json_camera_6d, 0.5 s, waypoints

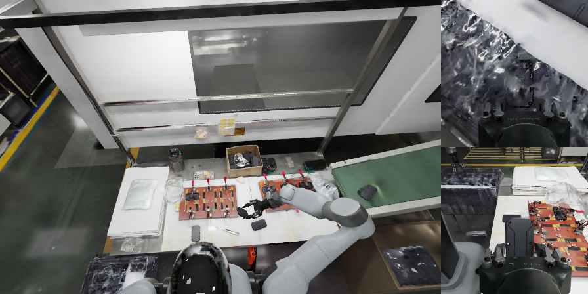R 134 380 1181, -74 46 49, -6 -77 63, 57. L -682 972 1079, 29 43 86, 62 60 -51, 56. Camera 1649, -3 -64 -77
{"right": {"position": [0.134, 0.380, 1.181], "rotation": [-0.667, -0.441, -0.601, -0.060, -0.772, 0.633], "gripper": 0.057}, "left": {"position": [-0.682, 0.972, 1.079], "rotation": [0.727, -0.681, 0.091, 0.622, 0.597, -0.507], "gripper": 0.056}}

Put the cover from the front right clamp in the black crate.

{"right": {"position": [0.134, 0.380, 1.181], "rotation": [-0.668, -0.441, -0.600, -0.059, -0.771, 0.634], "gripper": 0.040}, "left": {"position": [-0.682, 0.973, 1.078], "rotation": [0.727, -0.680, 0.093, 0.623, 0.596, -0.507], "gripper": 0.069}}
